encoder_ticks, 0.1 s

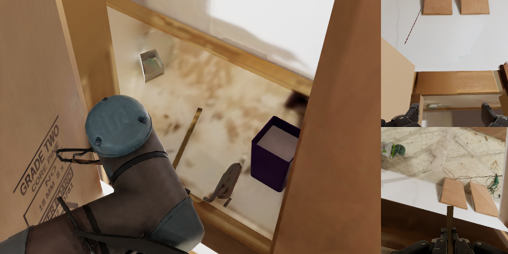R joints -28 -112 -63 -83 79 46, 491 311 15, 26 8 -96, -28 96 0, 8. L joints 154 -107 116 -135 -139 48, 254 599 101, 85 3 -52, -1 100 3, 88. Camera 149 1 764, 52 37 -77, 57 -82 0
1730,769,1327,1102,2947,2570,8,3806,832,3363,508,467,2595,88

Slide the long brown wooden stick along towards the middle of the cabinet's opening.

1730,769,1329,1100,2948,2571,3,3806,832,3363,508,467,2595,88
